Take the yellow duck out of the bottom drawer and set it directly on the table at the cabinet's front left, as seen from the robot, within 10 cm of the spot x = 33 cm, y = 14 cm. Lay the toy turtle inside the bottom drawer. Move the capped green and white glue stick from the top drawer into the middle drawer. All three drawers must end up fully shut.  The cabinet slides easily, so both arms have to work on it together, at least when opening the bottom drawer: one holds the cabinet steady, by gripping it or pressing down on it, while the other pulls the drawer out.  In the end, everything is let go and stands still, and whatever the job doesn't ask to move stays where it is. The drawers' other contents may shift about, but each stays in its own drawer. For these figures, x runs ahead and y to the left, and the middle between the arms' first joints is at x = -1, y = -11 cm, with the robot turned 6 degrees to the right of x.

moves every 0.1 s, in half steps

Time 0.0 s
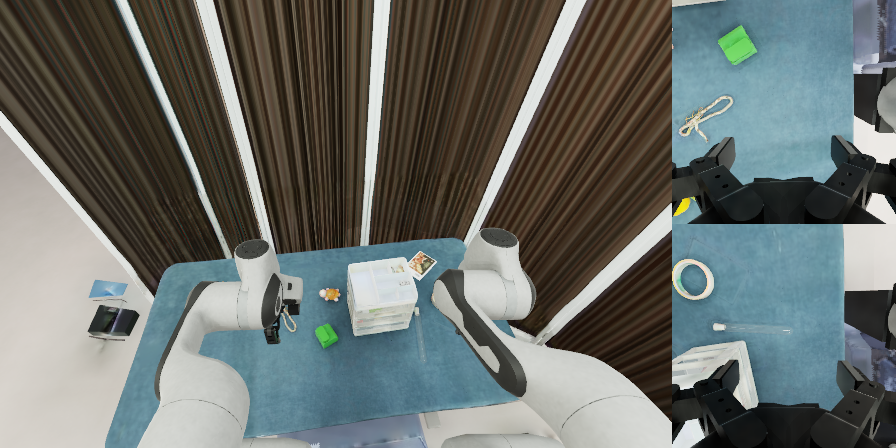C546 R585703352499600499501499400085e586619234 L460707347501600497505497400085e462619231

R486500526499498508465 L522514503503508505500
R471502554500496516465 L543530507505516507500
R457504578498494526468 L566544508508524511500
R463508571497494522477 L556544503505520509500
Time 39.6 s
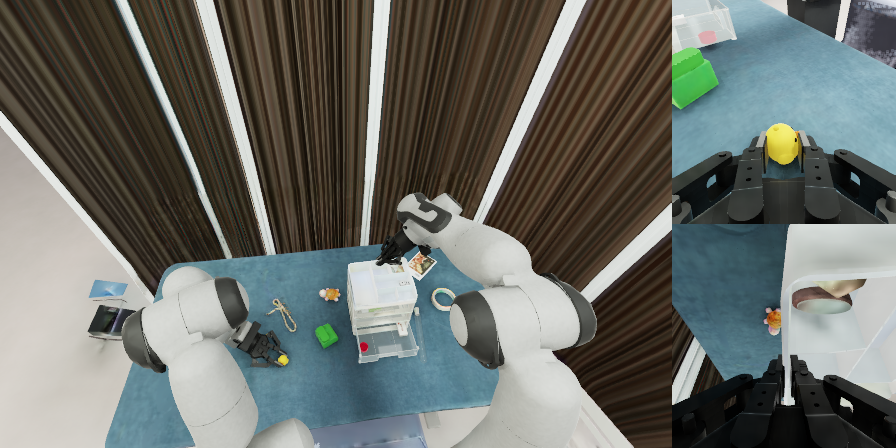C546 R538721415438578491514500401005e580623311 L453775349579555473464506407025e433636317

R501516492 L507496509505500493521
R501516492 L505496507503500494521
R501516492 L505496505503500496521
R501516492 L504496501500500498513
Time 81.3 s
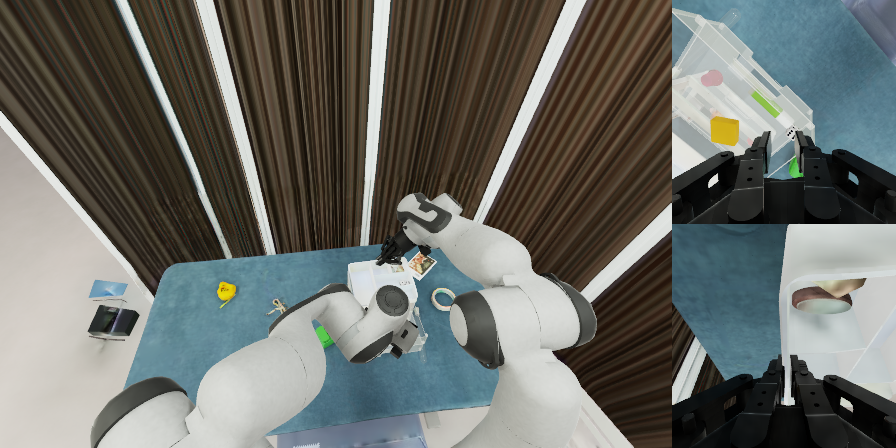C546 R538721415438578492514501401005e580623311 L530724348498598519443515419022e458611259

R502516490 L503512531476450500500
R502516490 L503512533478450501500
R502516490 L503512535478450501500
R502516490 L501512533476450500500
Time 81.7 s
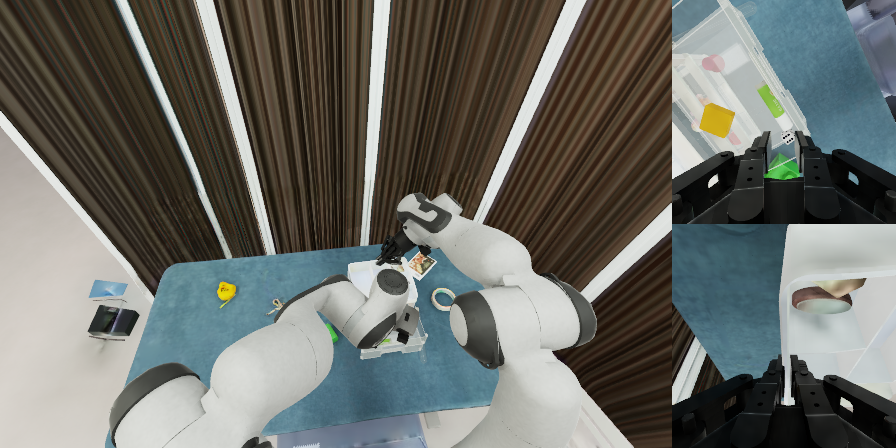C546 R538721415438578492514501401005e580623311 L531725349498600509465507407022e461611263

R502516490 L501512533476450500500
R502516490 L501512533476450500500
R502516490 L501512533476450500500
R502516490 L501512533476450500500
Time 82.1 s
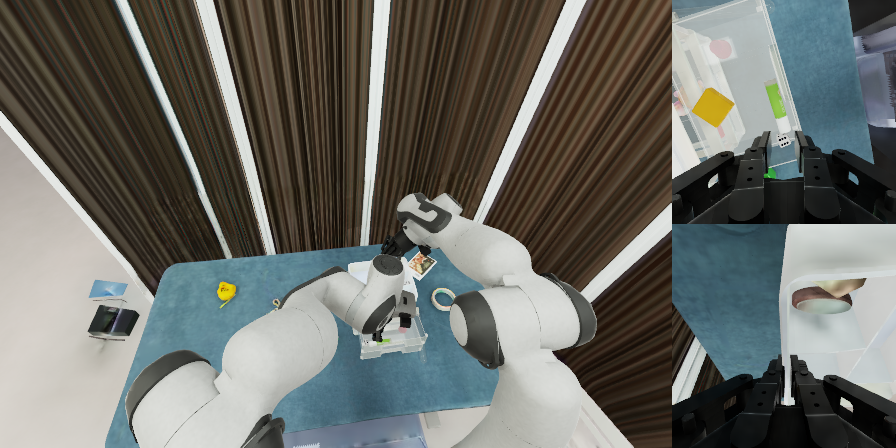C546 R538721415438578492514501401005e580623311 L531725351500600498490498400022e464611268

R502516490 L501512533476450500500
R502516490 L501512533476450498500
R502516490 L500512528482466501500
R502516490 L498510524488480502500
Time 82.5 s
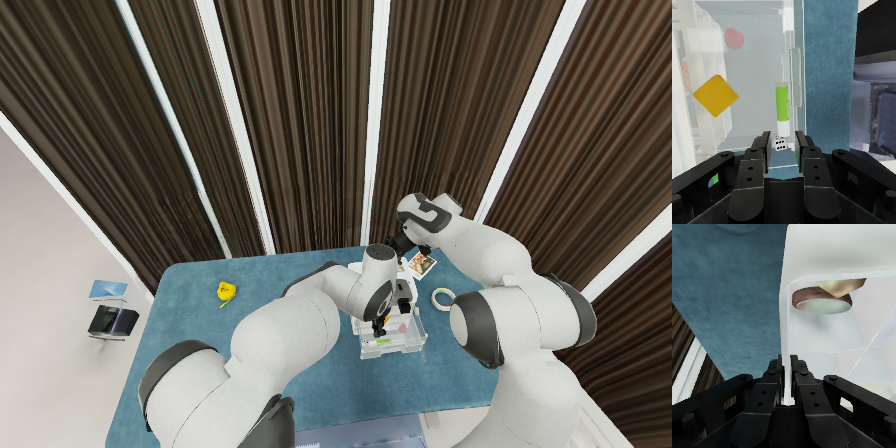C546 R538721415438578492514501401005e580623311 L531726354504599489512489401022e466612272

R502516490 L499510520491490505500
R502516490 L500508516493496503500
R502516490 L498506514495498503500
R502516490 L498506514495498503500
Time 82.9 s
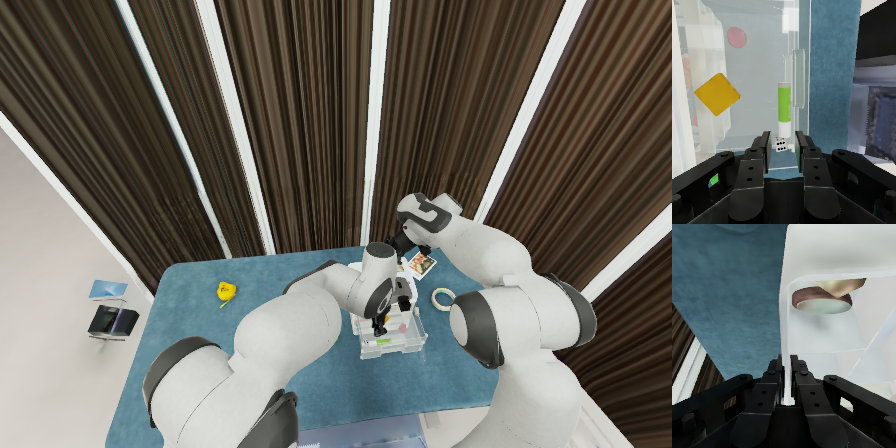C546 R538721415438578492514501401005e580623311 L531726354503599488515488402022e467612273

R502516490 L498506514
R502516490 L498506512
R502516490 L499504508
R502516490 L499502504
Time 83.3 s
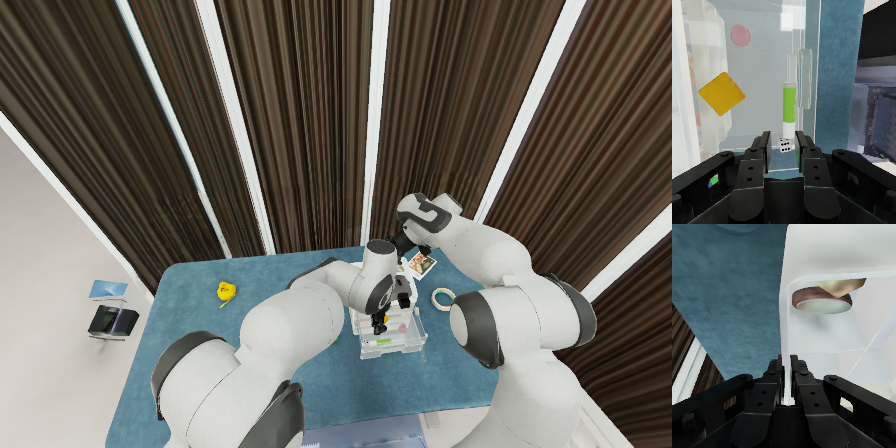C546 R538721415438578492514501401005e580623311 L531727356503599486516486402022e469612276

R502516490
R502516490 L498496498
R502516490 L496496497
R502516490 L496496497
R502516490 L496498497
R502516490 L496498497
R502516490 L496498497
R502516490 L496498497
R502516490 L496498497
R502516490 L496498497
R502516490 L496498497
R502516490 L496498497
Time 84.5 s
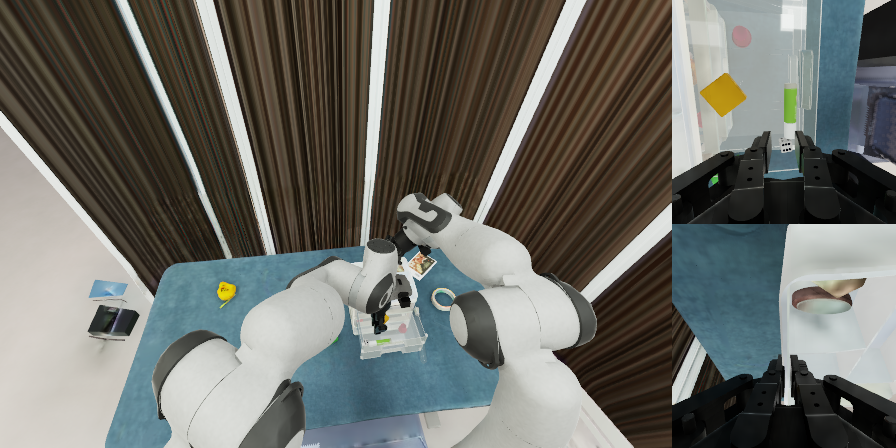C546 R538721415438578492514501401005e580623311 L532727356503599486516486402022e469612276

R502516490 L496500497
R502516490 L496502497
R502516490 L496502497
R502516490 L498502498
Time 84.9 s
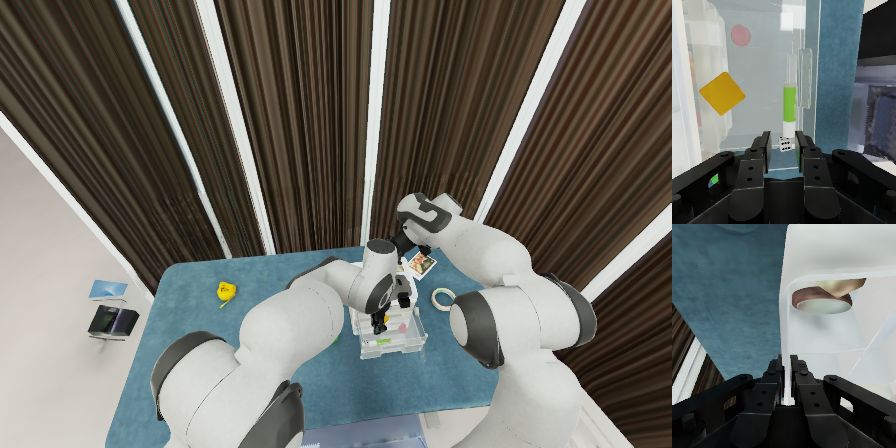C546 R538721415438578492514501401005e580623311 L531727356502599486516486402022e469612275

R502516490
R502516490
R502516490
R502516490
R502516490 L498510502
R502516490 L496520501
R502516490 L495532503
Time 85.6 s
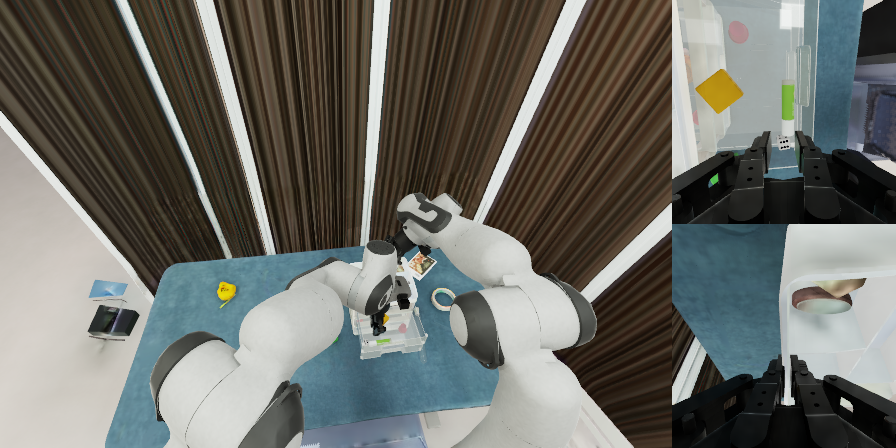C546 R538721415438578492514501401005e580623311 L530728355502599486516486402022e468612275

R502516490 L499542506
R502516490 L501548508
R502516490 L504554511
R502516490 L506558513
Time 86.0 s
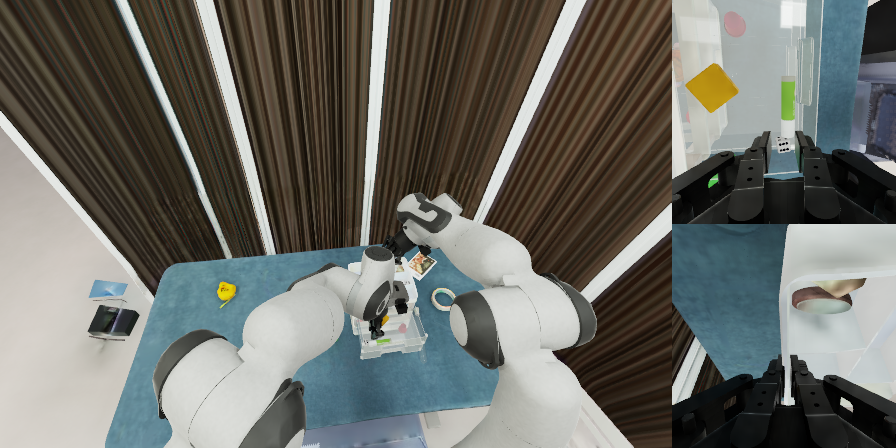C546 R538721415438578492514501401005e580623311 L529732354502599486516486402022e469612276

R502516490 L508560513
R502516490 L508546513
R502516490 L510532514
R502516490 L511520506496502497500
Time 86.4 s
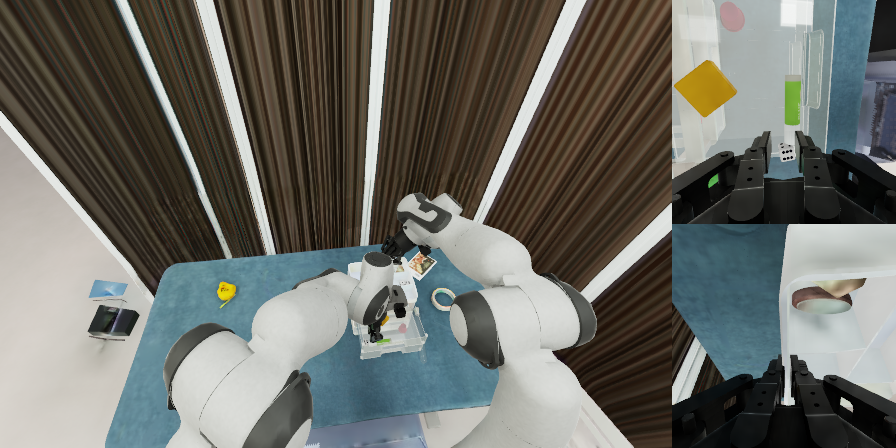C546 R538721415438578492514501401005e580623311 L529737354501599486516486402022e471613279

R502516490 L512514498492502497500
R502516490 L513514492487502494500
R502516490 L514514486479500495500
R502516490 L517514484467500491500
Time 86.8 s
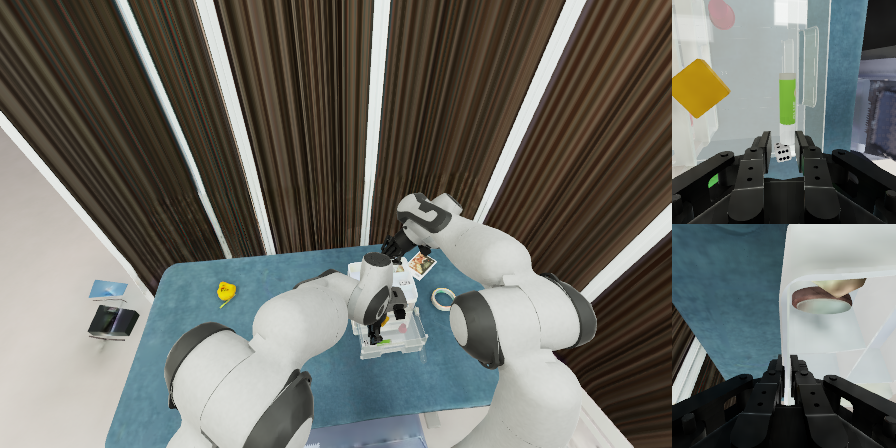C546 R538721415438578492514501401005e580623311 L529738352501598482515482403022e471613280

R502516490 L518514491457500491500
R502516490 L519514497459500492500
R502516490 L519516497465500492500
R502516490 L520518499477500492500
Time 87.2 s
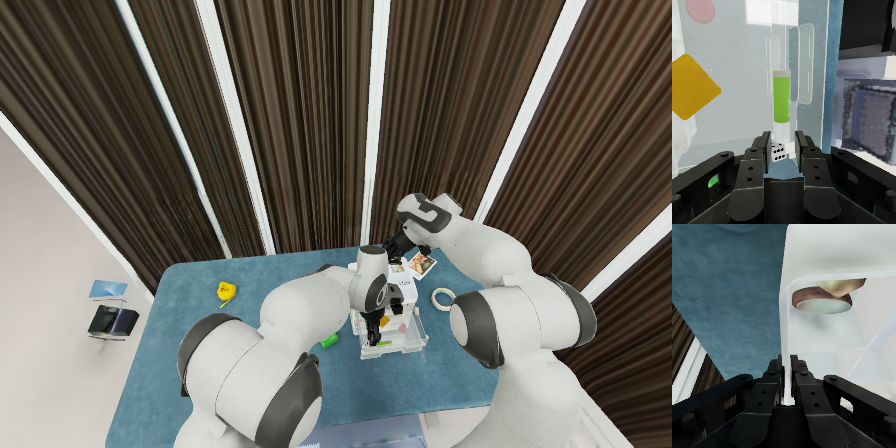C546 R538721415438578491514501401005e580623311 L529739351503594467514467407022e473614285

R502516490 L520520499483498493500
R501516492 L520524499489498494500
R501516492 L520526499489498494500
R501516492 L520528499491500495500
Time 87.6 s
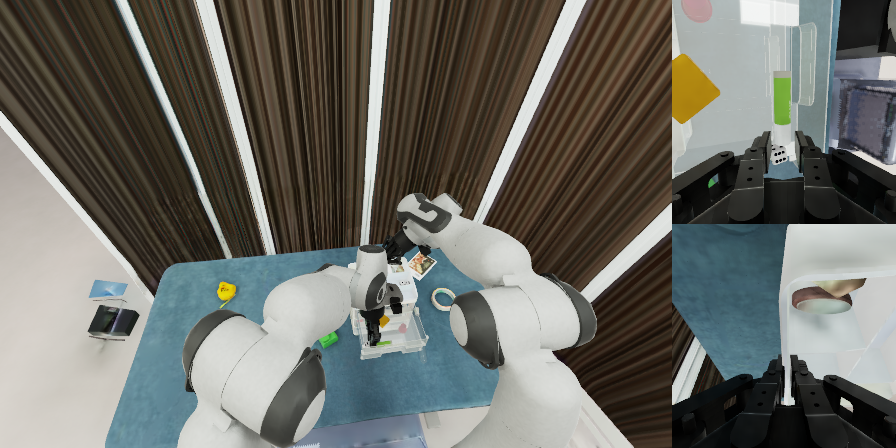C546 R538721415438578491514501401005e580623311 L529740351504594465514465407022e474615286

R501516492 L520532499491500495500
R501516492 L520530499491498495500
R501516492 L520528499493498495500
R501516492 L520524499493498495500
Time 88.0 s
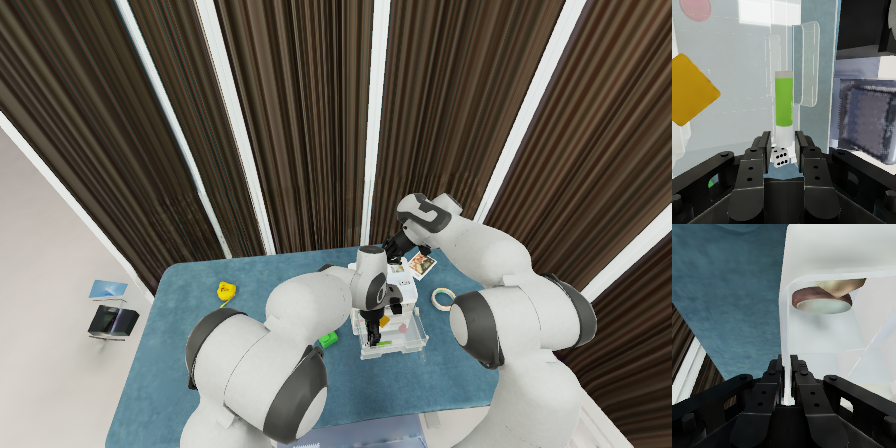C546 R538721415438578491514501401005e580623311 L529741351504593464514464408022e475615287

R501516492 L520522499493498495500
R501516492 L519524505505498497500
R501516492 L518526513516498499500
R501516492 L516524517528500500500
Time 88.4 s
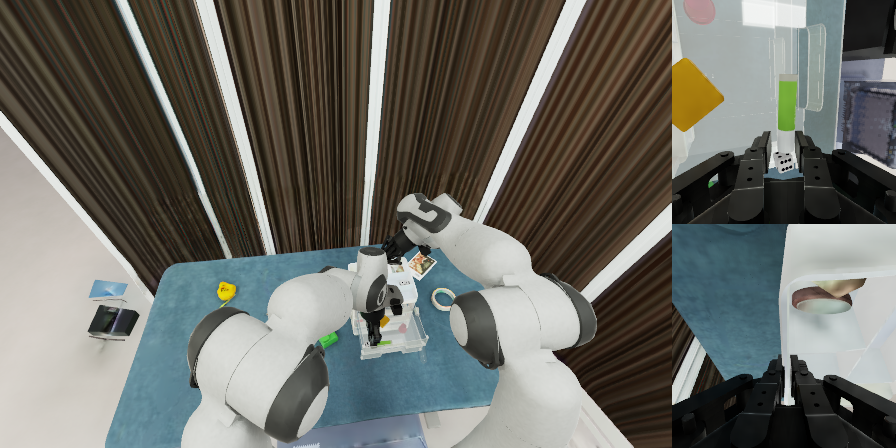C546 R538721415438578491515501401005e580623311 L530743352504594467514467407022e475615287

R501516492 L511516520536500504500
R501516492 L511512520540498504500
R501516492 L512504516540496506500
R501516492 L509498509530496505500
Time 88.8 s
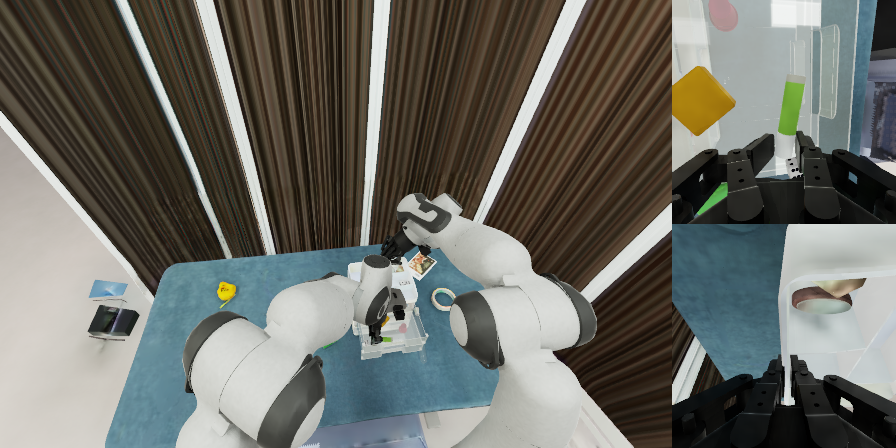C546 R538721415438578492515501401005e580623311 L530744355502599483513483402022e474615285

R501516492 L506498503520496501500
R501516492 L506500501510496500500
R501516492 L506502501508496499500
R501516492 L504502501506496501500
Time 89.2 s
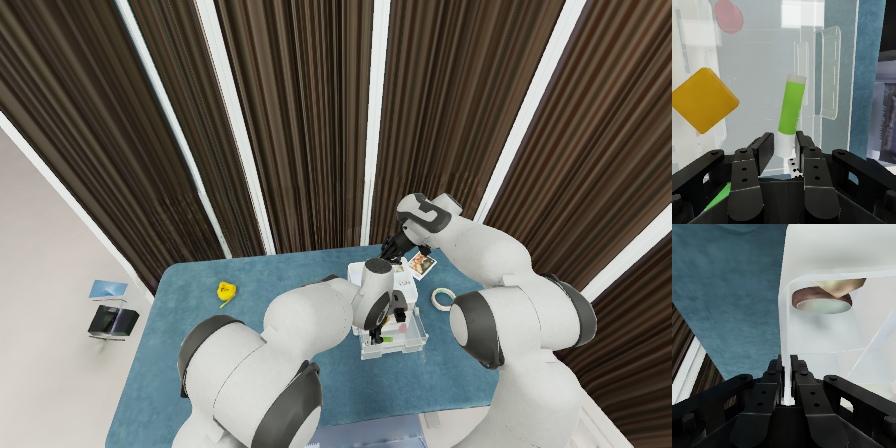C546 R538721415438578492515501401005e580623311 L530744355502599487514487402022e474614283

R501516492 L504502501506496501500
R501516492 L504502499
R501516492 L504502499
R501516492 L504502499
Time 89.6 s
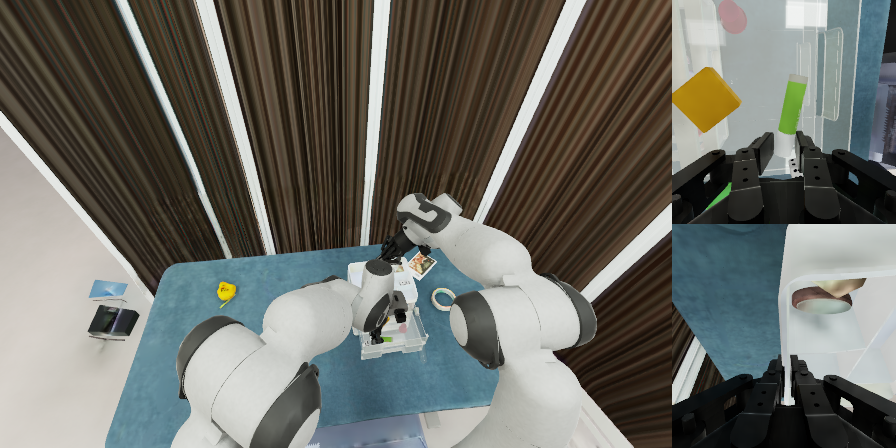C546 R538721415438578492515501401005e580623311 L531744355502599489515489402022e473614282

R501516492 L504502499
R501516492 L504502499
R501516492 L504502501
R501516492 L504502501
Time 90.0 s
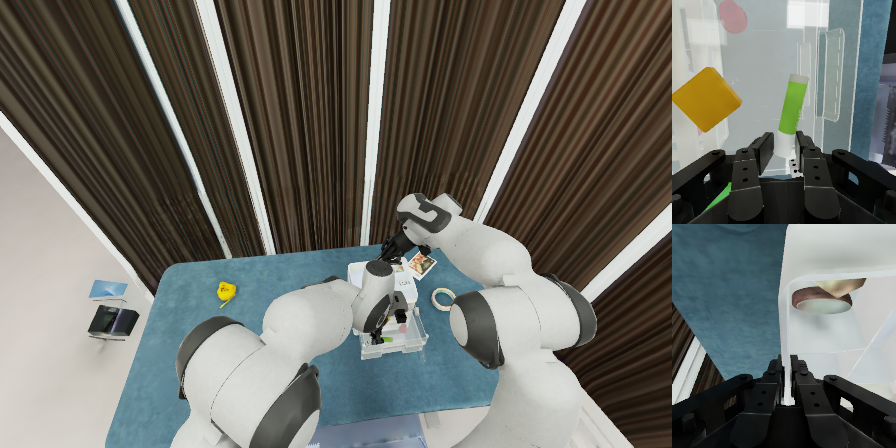C546 R538721415438578492515501401005e580623311 L531744355502599490515490402022e473614282

R501516492 L504502501
R501516492 L510502502
R501516492 L518500501502500500500
R501516492 L526500502
R501516492 L530500503504502501500
R501516492 L524500504
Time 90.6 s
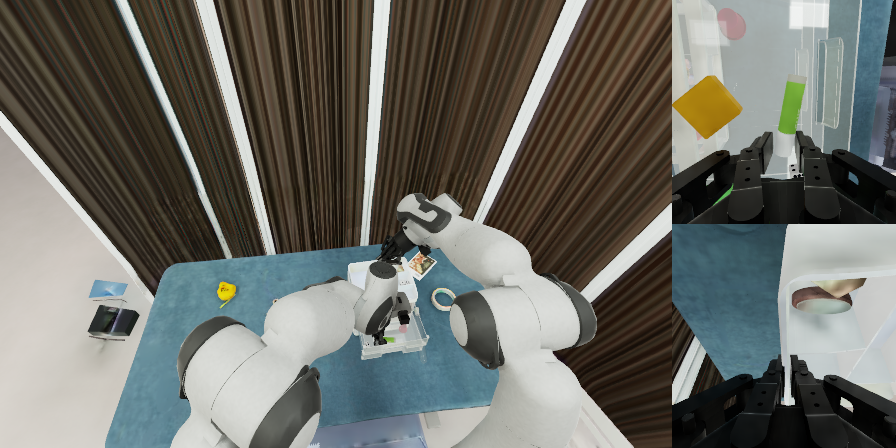C546 R538721415438578492515501401005e580623311 L533744355501600492515492402022e474614282

R501516492 L517502507
R501516492 L511502506
R501516492 L509504505
R501516492 L509504505
R501516492 L509504505
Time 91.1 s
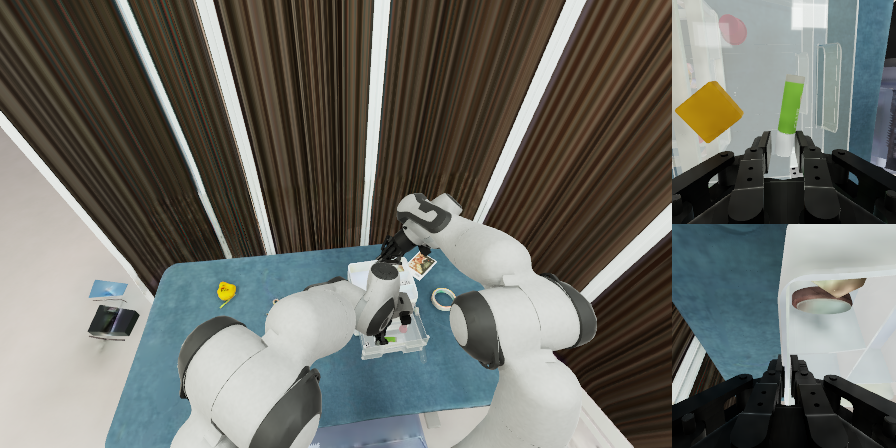C546 R538721415438578492515501401005e580623311 L534743355502600493515493401022e474614282

R501516492 L507504505498500500477
R501516492 L508504503498500500477
R501516492 L506502503498500500481
R501516492 L502502502498500500485
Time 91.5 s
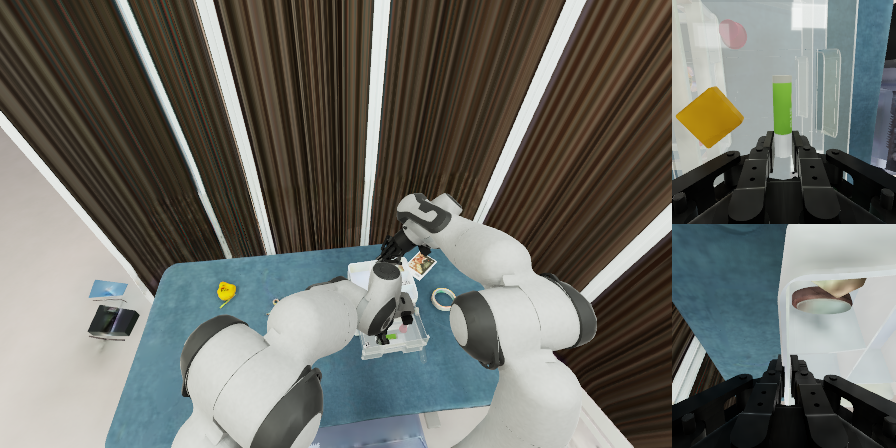C546 R538721415438578492515501401005e580623311 L535743355502600493515493401015e474614282

R501516492 L499502504498498500485
R501516492 L500502502498498500485
R501516492 L499502504
R501516492 L499502504
R501516492 L499502504
R501516492 L499502504
R501516492 L500478502504498501490
R501516492 L500454502510498502490
R501516492 L500430500516500502490
R501516492 L500406498520500503490
